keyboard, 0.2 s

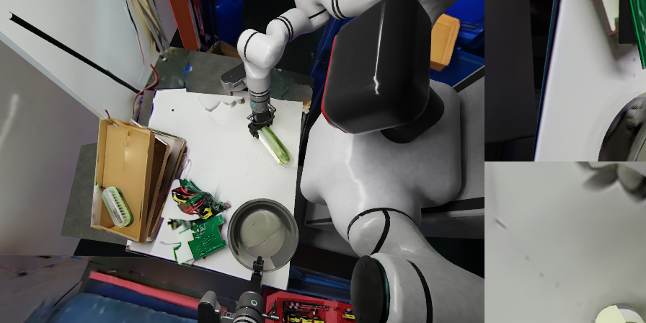R 65 721 317, 11 98 -15, 81 0 59, 39. L 49 703 -92, 20 87 44, 5 -46 88, 6. Camera 747, 0 96 28, 100 0 0

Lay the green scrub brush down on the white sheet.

R> r1 z20 L> r1 s1 z25
